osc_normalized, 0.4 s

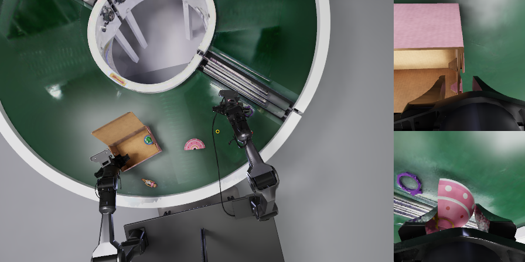R 496 -280 64, 27 -10 -96, 30 95 -2, 52. L 397 282 90, 46 17 -87, -26 97 5, 36. Camera 380 -85 1189, 4 -2 -100, -26 -97 1

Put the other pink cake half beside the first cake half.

[-0.169, 0.180, 0.319, 0.004, 0.005, 0.460, -0.20, 0.000, 0.000, 0.000, 0.000, 0.000, 0.000, 0.16]
